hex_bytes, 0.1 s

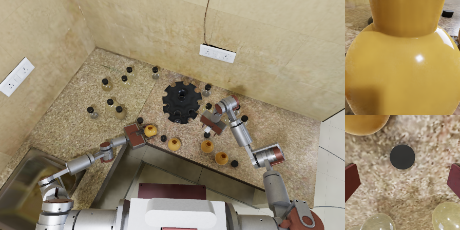R 258 1207 484, 0 100 0, -75 0 66, 83. L -116 1253 494, 84 31 44, 47 -2 -88, 79. Camera 1300, 2 90 44, 100 -2 0

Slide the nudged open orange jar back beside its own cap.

80080080080080080000F7FB7DD8028008008001BF
